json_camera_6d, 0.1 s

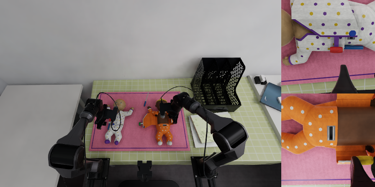R 182 138 885, -7 51 86, 1 -86 51, 21. L -211 164 865, 2 51 86, -13 85 -51, 40. Camera 934, -2 -53 -85
{"right": {"position": [0.182, 0.138, 0.885], "rotation": [-0.998, -0.041, -0.057, 0.006, -0.858, 0.513], "gripper": 0.021}, "left": {"position": [-0.211, 0.164, 0.865], "rotation": [0.991, 0.103, -0.083, -0.131, 0.851, -0.508], "gripper": 0.040}}

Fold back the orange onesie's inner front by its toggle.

{"right": {"position": [0.222, 0.138, 0.885], "rotation": [-0.997, -0.037, -0.063, 0.000, -0.859, 0.512], "gripper": 0.013}, "left": {"position": [-0.211, 0.164, 0.865], "rotation": [0.991, 0.105, -0.082, -0.132, 0.851, -0.508], "gripper": 0.040}}
